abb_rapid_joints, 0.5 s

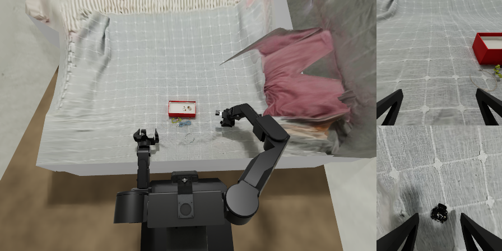R joints -72 40 98 -56 -51 54 26, 510 -264 36, 7 34 -94, 98 -18 1, 57. L joints -3 -5 1 105 5 -1 -31, 450 221 75, 94 -2 -34, -2 -100 0, 99. Camera -1 0 1235, 38 -3 -93, -4 -100 1
T_ROB_R: MoveAbsJ [-71.6,40.0,98.0,-56.1,-51.2,53.5,25.8], vmax, fine, tool0;
T_ROB_R: g_MoveTo 57.4;
T_ROB_L: MoveAbsJ [-3.3,-4.6,0.6,104.7,4.6,-0.8,-31.1], vmax, fine, tool0;
T_ROB_L: g_MoveTo 99.0;

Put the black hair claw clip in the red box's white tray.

T_ROB_R: MoveAbsJ [-70.2,38.1,98.3,-54.0,-49.0,53.1,23.3], vmax, fine, tool0;
T_ROB_R: g_MoveTo 58.6;
T_ROB_L: MoveAbsJ [-3.5,-4.8,0.8,104.7,4.9,-0.9,-30.9], vmax, fine, tool0;
T_ROB_L: g_MoveTo 98.9;
